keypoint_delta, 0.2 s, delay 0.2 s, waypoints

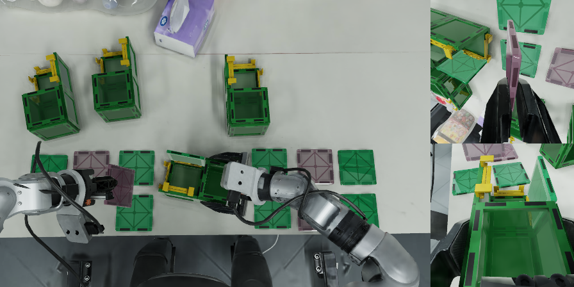R -8 790 119, -86 47 17, 19 -2 98, 81. L -190 755 109, 44 87 22, -90 43 7, 6. Camera 860, 0 97 24, 100 0 0

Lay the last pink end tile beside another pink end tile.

R504507497504505514501510484 L448529475541478499527477502
